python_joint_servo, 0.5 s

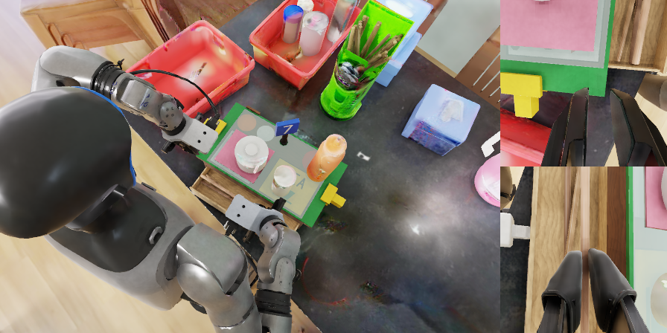R joints 26 -39 -4 -43 -23 6 60, 145 -131 89, 33 56 -76, 94 -10 33, 5. L joints -90 54 -80 -32 -67 64 -13, 205 33 141, 6 -31 -95, -99 8 -9, 15. Camera -4 -202 809, 31 15 -94, 43 -90 -1
right.servo_j([0.460, -0.680, -0.075, -0.752, -0.397, 0.109, 1.046])
right.gripper.move(0.005)
left.servo_j([-1.570, 0.945, -1.401, -0.564, -1.167, 1.118, -0.225])
left.gripper.move(0.015)

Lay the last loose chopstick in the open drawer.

right.servo_j([0.429, -0.660, -0.013, -0.516, -0.413, -0.093, 0.923])
right.gripper.move(0.000)
left.gripper.move(0.014)
